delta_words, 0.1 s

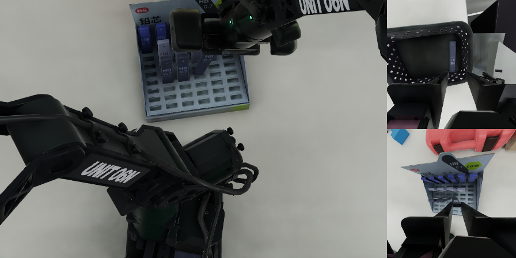R 43 705 450, -30 90 31, 95 26 16, 17. L -45 744 154, -2 99 -12, -16 -12 -98, 32. Camera 838, 1 92 40, 100 -1 0

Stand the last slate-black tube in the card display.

R right 1 down 1 near 1 tipaway 0 close 17 L right 2 down 2 tipaway 0 open 1
